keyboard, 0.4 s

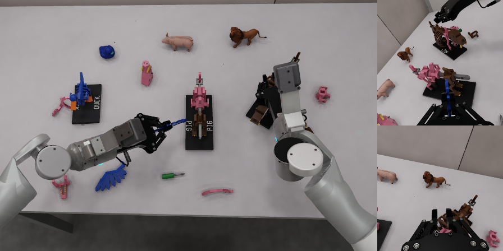R 183 681 424, -8 33 94, 97 -18 14, 15. L -55 712 318, 80 36 47, 39 29 -88, 4. Camera 848, -1 91 41, 100 1 0

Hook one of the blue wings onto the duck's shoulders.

R> a41 r9 s45 q24 l7 x1 L> d32 r36 s26 i4 e16 j10 x4
